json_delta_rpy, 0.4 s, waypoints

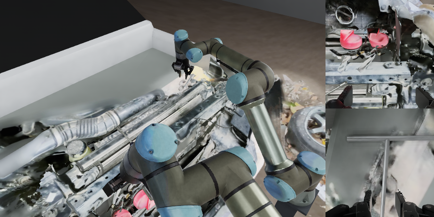R 834 -482 144, 10 -25 -96, 94 35 1, 36. L 369 363 367, 48 -1 -88, 3 100 0, 87. Camera -18 610 993, 53 -57 -63, -73 -69 0

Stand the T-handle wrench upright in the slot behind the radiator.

{"right": {"position": {"x": 16.3, "y": -12.3, "z": -98.0}, "rotation": {"roll": -0.1, "pitch": 0.6, "yaw": -2.7}}}
